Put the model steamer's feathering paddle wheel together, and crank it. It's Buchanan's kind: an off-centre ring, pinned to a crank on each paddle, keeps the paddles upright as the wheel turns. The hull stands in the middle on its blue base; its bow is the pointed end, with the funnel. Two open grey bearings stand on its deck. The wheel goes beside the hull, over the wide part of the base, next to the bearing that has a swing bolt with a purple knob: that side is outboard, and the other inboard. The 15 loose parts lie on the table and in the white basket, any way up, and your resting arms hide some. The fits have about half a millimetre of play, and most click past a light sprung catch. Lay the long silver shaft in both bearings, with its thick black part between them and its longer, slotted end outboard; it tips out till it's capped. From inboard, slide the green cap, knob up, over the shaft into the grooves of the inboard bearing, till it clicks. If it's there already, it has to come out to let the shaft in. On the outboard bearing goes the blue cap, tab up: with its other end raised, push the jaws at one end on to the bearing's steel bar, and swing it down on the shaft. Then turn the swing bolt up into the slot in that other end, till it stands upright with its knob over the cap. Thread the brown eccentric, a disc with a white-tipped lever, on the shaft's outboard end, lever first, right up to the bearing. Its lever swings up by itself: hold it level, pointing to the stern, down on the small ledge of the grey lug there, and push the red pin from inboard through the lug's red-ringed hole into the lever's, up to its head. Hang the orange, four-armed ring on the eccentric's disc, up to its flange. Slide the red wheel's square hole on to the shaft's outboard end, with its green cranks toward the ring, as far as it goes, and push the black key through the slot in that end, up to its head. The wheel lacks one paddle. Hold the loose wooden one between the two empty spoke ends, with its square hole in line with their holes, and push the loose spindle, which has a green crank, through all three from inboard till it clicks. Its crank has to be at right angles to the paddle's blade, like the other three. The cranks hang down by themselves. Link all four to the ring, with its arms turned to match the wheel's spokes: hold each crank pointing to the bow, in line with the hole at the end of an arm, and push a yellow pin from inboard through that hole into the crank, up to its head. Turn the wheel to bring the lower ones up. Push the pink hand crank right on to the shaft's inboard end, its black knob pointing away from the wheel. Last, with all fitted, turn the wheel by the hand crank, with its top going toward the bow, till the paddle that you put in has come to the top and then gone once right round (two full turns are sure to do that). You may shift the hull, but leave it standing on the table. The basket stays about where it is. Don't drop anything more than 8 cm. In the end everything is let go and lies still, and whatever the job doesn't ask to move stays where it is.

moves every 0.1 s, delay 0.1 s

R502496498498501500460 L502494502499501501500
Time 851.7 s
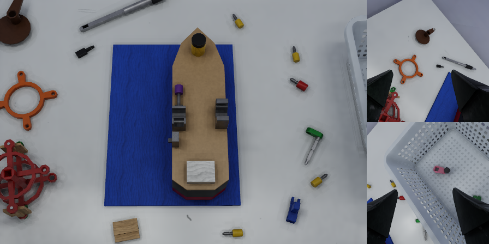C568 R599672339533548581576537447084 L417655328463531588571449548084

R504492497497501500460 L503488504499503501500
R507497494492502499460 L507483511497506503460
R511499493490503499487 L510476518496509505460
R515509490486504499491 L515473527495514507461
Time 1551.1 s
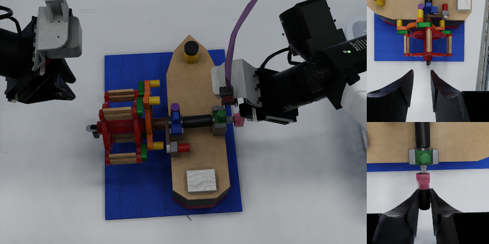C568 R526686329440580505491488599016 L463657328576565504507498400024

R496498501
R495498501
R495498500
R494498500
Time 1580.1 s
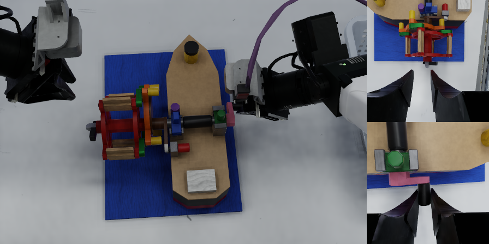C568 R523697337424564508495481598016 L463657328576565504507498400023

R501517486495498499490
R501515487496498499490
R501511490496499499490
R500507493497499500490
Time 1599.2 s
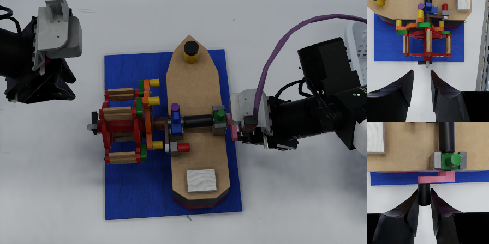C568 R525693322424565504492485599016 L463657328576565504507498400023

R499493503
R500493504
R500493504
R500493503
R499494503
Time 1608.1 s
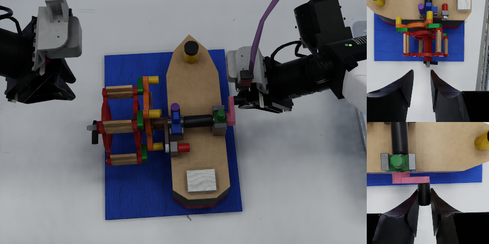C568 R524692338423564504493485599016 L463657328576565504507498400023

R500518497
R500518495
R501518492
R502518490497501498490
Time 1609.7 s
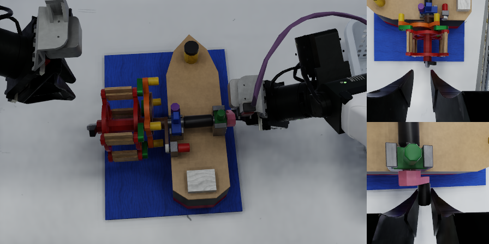C568 R523700335421560511493473596016 L463657328576565504507498400023

R506503463486502495490
R506501461485501495490
R505498459485501495490
R505498460485501496490
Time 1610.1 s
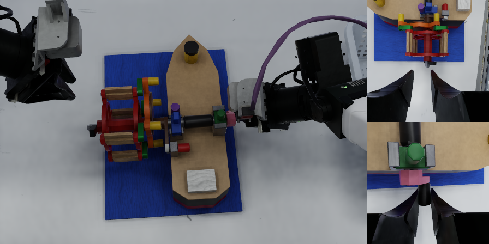C568 R524700335422561513493472596016 L463657328576565504507498400023

R504499460484500496490
R504500460484500497490
R503500461484500497490
R503500461484500497490
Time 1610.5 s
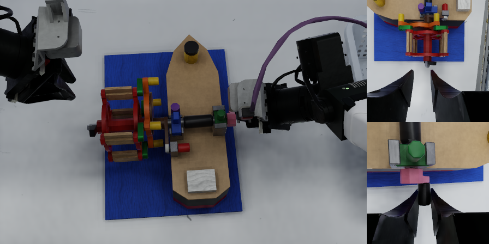C568 R525700335423562514494471595016 L463657328576565504507498400023

R503500461484500498490
R502500461484500498490
R502500461484500498490
R502500461484500498490
R502499461484500498490
R502499461484500498490
R502499461484500498490
R502500461484500498490
R500500500500500500490
R500500500
hold
R499502494
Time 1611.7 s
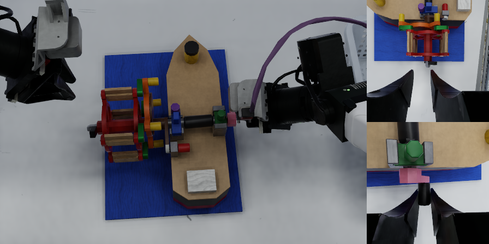C568 R525699335423562516495469595016 L463657328576565504507498400023

R499503493497499499490
R499503493496499499490
R497502494491498499490
R494502495486497498490
R491501496481496498490
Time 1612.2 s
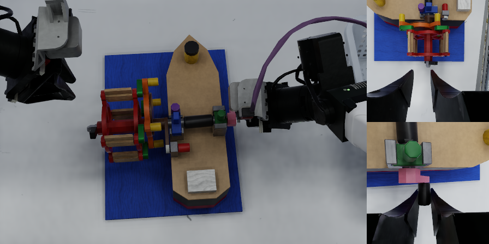C568 R525699336423562515495470595016 L463657328576565504507498400023

R492501495483496498490
R493503493488497498490
R492503493493498498490
R492502494495498498490
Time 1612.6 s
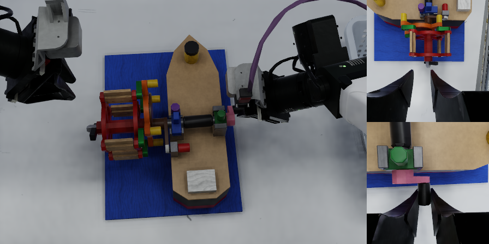C568 R524698336423563507493481598016 L463657328576565504507498400023

R492502494495498498490
R492502495495498498490
R492503494495498498490
R492503494495498498490
R492503494496498498490
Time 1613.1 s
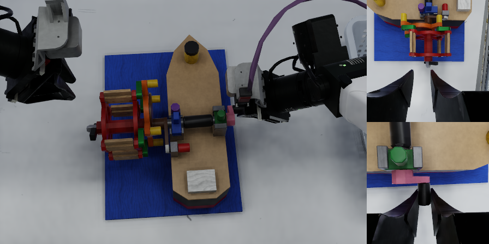C568 R524698336423564507493482598016 L463657328576565504507498400023

R492503494496498498490
R492503494496498498490
R492503494496498498490
R492503494496498498490
R493503495496498499490
R493503495496498499490
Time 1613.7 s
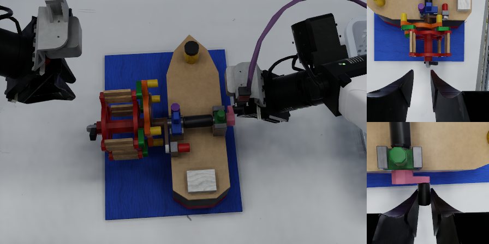C568 R524698336424564506493483598016 L463657328576565504507498400023

R494502495497498500490
R494501495
R494501495
R494501495
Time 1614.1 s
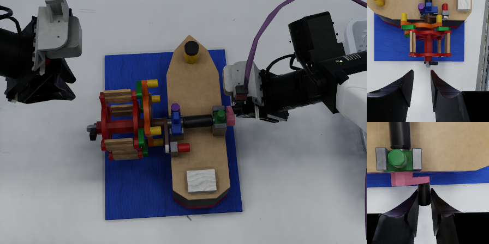C568 R524699336424565505493484598016 L463657328576565504507498400023

R494501495
R494501495
R494501495
R494501495
R495501495
R495500496
R495500496
R495500496
R494502492
R494503489498498502490
R495504487498498502490
R495506485498498502490
R496507483498499502490
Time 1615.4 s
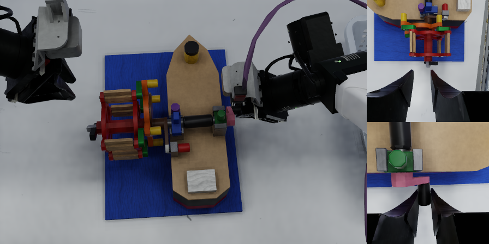C568 R523699336425566505492484598016 L463657328576565504507498400023

R497507482
R497505482
R498505482
R498504481497498501490
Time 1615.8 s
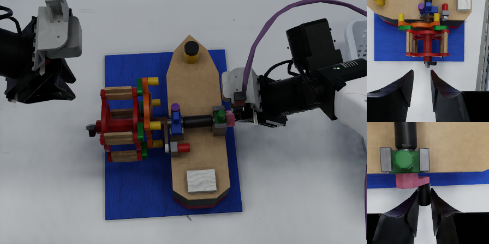C568 R523701335425565506493483598016 L463657328576565504507498400023

R498504479497498501490
R498504480497498501490
R499504480497498501490
R498503481496498501490
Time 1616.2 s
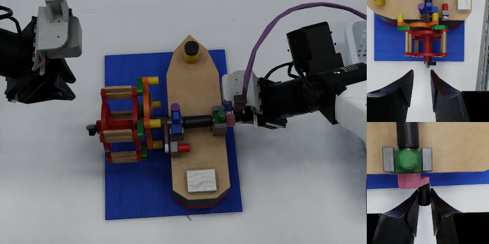C568 R523701334424565506493482598016 L463657328576565504507498400023

R498503481496498501490
R498503481496498501490
R498503481496498501490
R498503481496498501490
R498503481496498501490
R498503481496498501490
R498503481496498501490
R498503482495498501490
R498503482495498501490
R498503482495498501490
R499502482495498501490
R500502481495498501490
R501502481495498501490
R501502481495498501490
R501502481495498501490
R501502480495498501490
R501502480495498501490
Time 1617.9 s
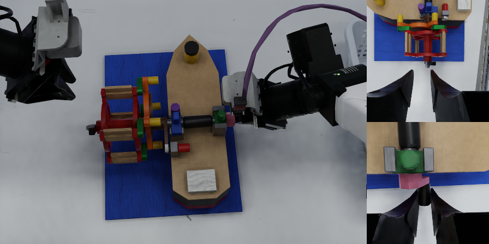C568 R523701334424565506493482598016 L463657328576565504507498400023

R501502481496498501490
R500501483496499501490
R500500483496499502490
R500500484496499502490
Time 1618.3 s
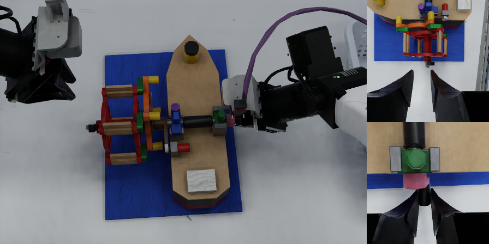C568 R523702333425565506493483598016 L463657328576565504507498400023

R500499485496499502490
R500499485496499502490
R500499485496499502490
R500499485496499502490
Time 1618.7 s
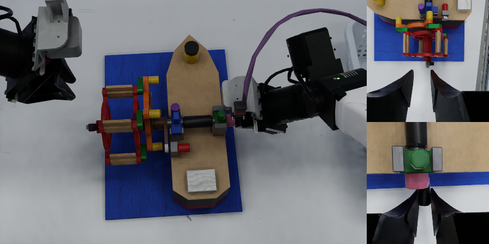C568 R523702332425565506492483598016 L463657328576565504507498400023

R500499485496499501490
R500499486496499501490
R500499487496499501490
R500498489496499502490
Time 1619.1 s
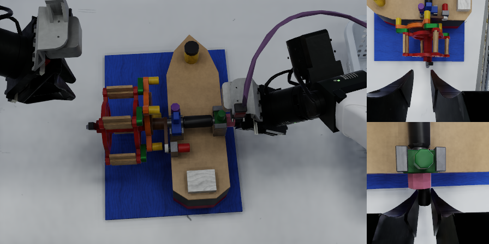C568 R523702332425565506492483598016 L463657328576565504507498400023

R500498489496499502490
R500498489497499502490
R500498489497499502490
R500498489497499502490
R500498489496499502490
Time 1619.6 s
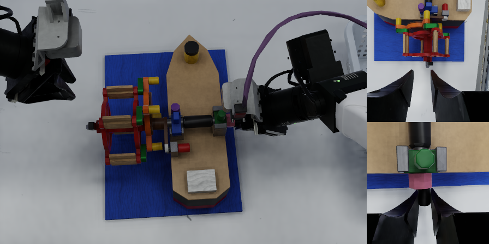C568 R523702331425565506492483598016 L463657328576565504507498400023

R500498489496499502490
R500498491497499502490
R499497492497499502490
R499497492497499502490
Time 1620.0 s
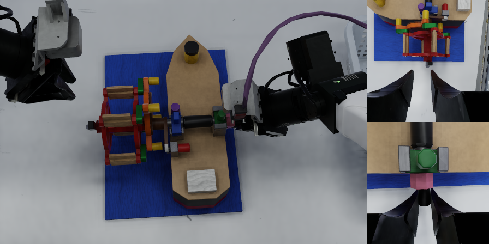C568 R523702331425565505492483598016 L463657328576565504507498400023

R499497492497499502490
R499497492497499502490
R499497492497499502490
R499497492497499502490
R499497493497499502490
R499497495
R499498498
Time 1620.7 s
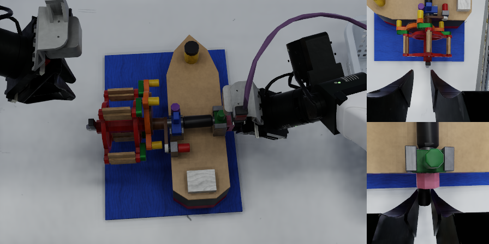C568 R524702329424565504492485599016 L463657328576565504507498400023

R499498500
R498498501
R498498501
R498498501
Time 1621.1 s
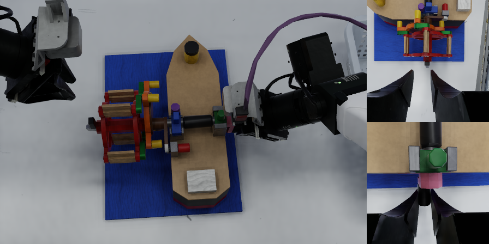C568 R524702328424565503492486599016 L463657328576565504507498400023

R498498502
R498498502
R498498502
R498498502
R498498502
R499498498
R500497493
R499497491
R499497490501500500490
R499498492
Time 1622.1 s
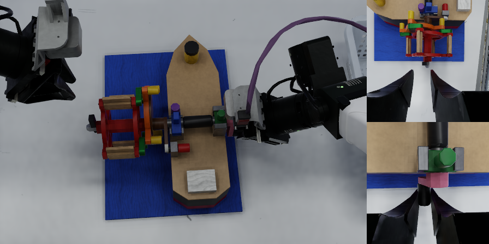C568 R524701326424565502492487599016 L463657328576565504507498400023

R499498494
R499498494
R499498495
R499498494
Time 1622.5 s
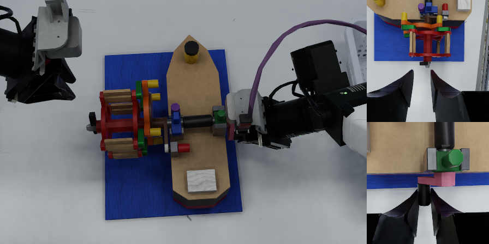C568 R524700324423564503493487599016 L463657328576565504507498400023

R499497494
R499497494
R499496494
R499495495
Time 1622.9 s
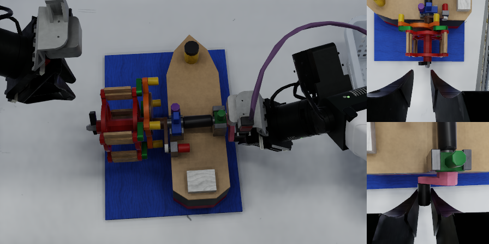C568 R524699323423564503493486599016 L463657328576565504507498400023

R499494495
R499494496
R499493496
R498493497
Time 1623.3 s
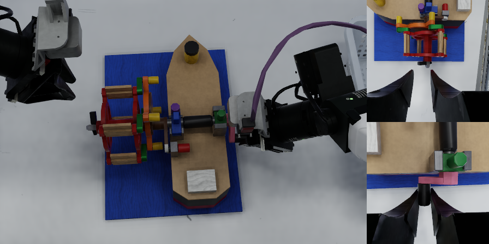C568 R524697322423564504493486599016 L463657328576565504507498400023

R498492497
R498491497
R498490497
R498488498
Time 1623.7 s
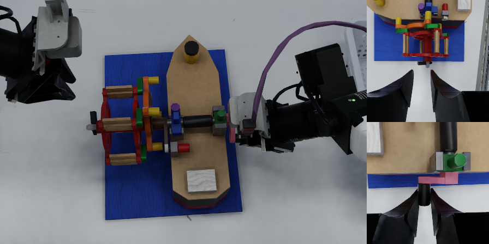C568 R524696322423564504493485599016 L463657328576565504507498400023

R498487499
R498487499
R497486500
R497488500
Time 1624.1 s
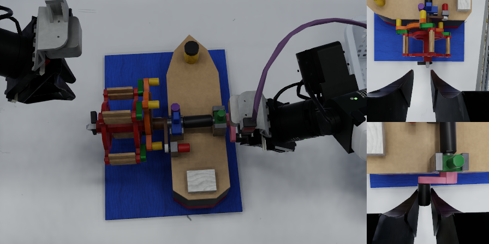C568 R524695321423564504493486599016 L463657328576565504507498400023

R497489500
R497490500
R497490500
R497490500
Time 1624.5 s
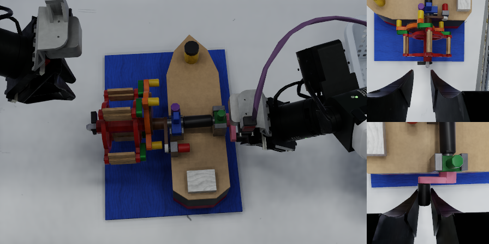C568 R524694321423564504493486599016 L463657328576565504507498400023

R497490500
R497490500
R497491500
R497491501
R497493500
R497494500
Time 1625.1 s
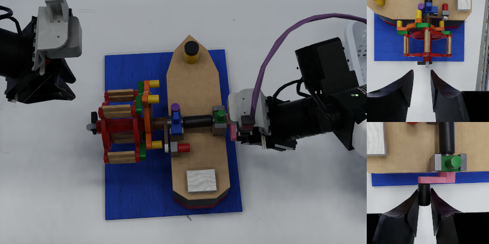C568 R524693321425566504493486599016 L463657328576565504507498400023

R497495500
R497495500
R497495500
R497495500
R497495500
R497495500
R497495500
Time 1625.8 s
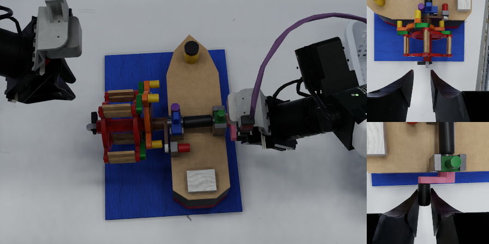C568 R524693321425566504493486599016 L463657328576565504507498400023

R497496500
R497496500
R497497500
R497497500
R497497500
R497497500
R497497500
R497497500
R497497500
R497497500
R497494503
R497491505
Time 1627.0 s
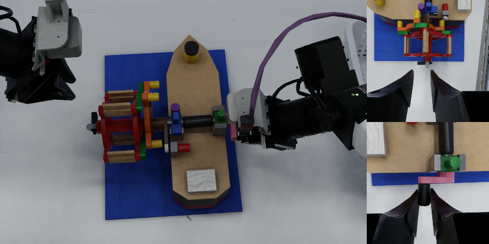C568 R524693322425566504493486599016 L463657328576565504507498400023

R497488507
R496488509
R496490510500499503490
R496492510500499503490
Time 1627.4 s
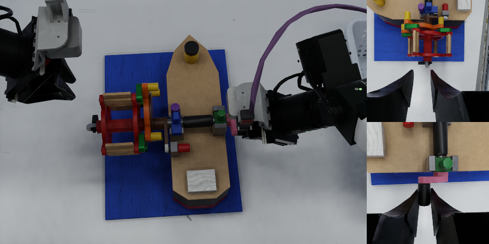C568 R524689323426567505493485599016 L463657328576565504507498400023

R496494511499499503490
R496492513499499504490
R495491516500499504490
R495491519501499504490
